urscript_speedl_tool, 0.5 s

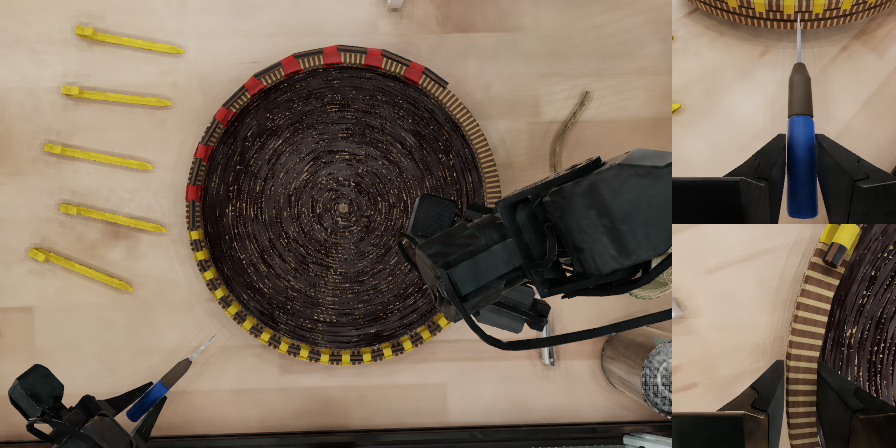R 160 662 -30, -5 98 -17, -96 0 28, 14. L -179 643 -176, 46 76 45, 70 -1 -72, 14. Camera 701, 1 100 0, 100 -1 0

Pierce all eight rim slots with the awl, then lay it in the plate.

speedl(in_tool([-0.070, 0.009, -0.012, 0.08, 0.01, -0.48]), a=5) # right
rq_move(255) # right
speedl(in_tool([0.000, 0.000, 0.000, 0.00, 0.00, 0.00]), a=5) # left
rq_move(255) # left
